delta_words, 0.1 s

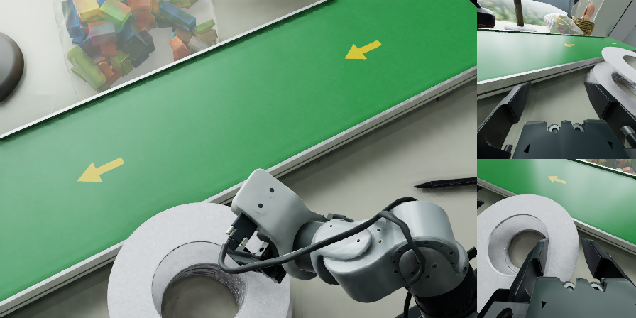R 4 585 247, -61 66 44, 56 -3 83, 48. L -239 622 142, 7 28 96, 98 -19 -2, 83. Camera 673, 0 86 51, 100 0 0

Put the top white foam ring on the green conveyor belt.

R left 22 up 9 away 19 tipnear 2 cw 4 tipleft 1 close 6 L right 0
